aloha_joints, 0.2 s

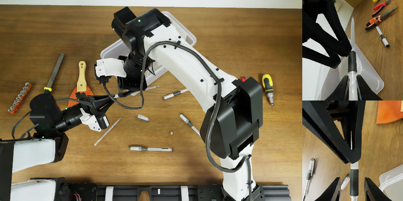R joints 37 123 115 -78 -27 -61, 292 76 165, -24 40 -89, 96 20 -17, 27. L joints 0 85 9 59 57 63, 275 110 141, 52 -84 -15, -62 -26 -74, 9. Camera 39 -1 747, 36 -1 -93, 1 -100 1
[-0.007, 1.491, 0.155, 1.033, 1.000, 1.105, 0.10, 0.653, 2.152, 2.007, -1.364, -0.477, -1.066, 0.29]

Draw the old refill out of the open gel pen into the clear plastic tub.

[-0.007, 1.491, 0.155, 1.033, 1.001, 1.105, 0.00, 0.653, 2.151, 2.001, -1.360, -0.474, -1.063, 0.30]
